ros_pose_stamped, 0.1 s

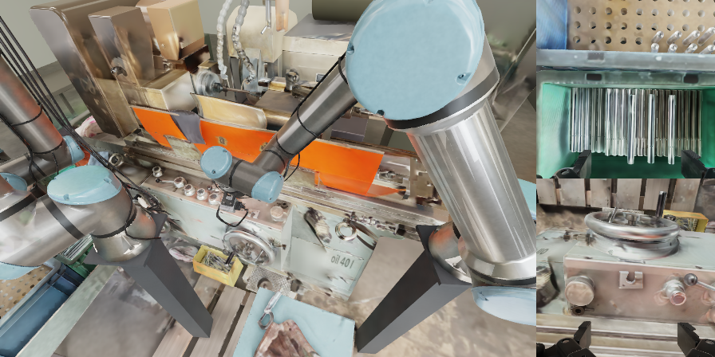R 222 137 238, 44 -10 -89, 22 98 -1, 88. L 101 792 202, 0 0 -100, 29 96 0, 88. Camera -330 1 887, 70 8 -71, 8 -100 -4
right_pose: {position: {x: 0.2222, y: 0.1371, z: 0.2384}, orientation: {x: 0.105, y: 0.967, z: -0.028, w: 0.229}}
right_gripper: {position: 0.0876}
left_pose: {position: {x: 0.1013, y: 0.7921, z: 0.2017}, orientation: {x: -0.144, y: -0.990, z: 0.001, w: 0.000}}
left_gripper: {position: 0.0875}

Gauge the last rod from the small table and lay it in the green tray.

finished: true
